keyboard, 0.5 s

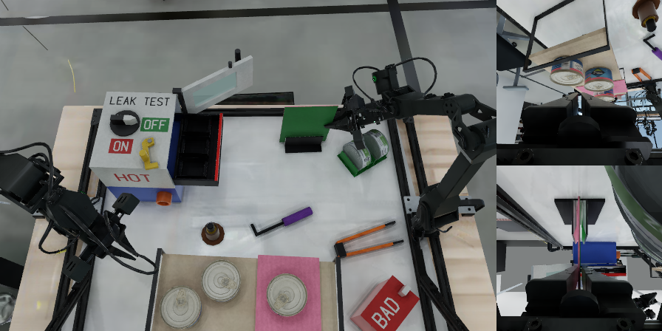R 220 935 577, -91 42 -3, 3 0 -100, 3. L -236 767 172, 60 71 -36, 49 2 87, 0. Camera 1034, -1 90 43, 100 1 0

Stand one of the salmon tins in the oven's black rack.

R> d2 z28
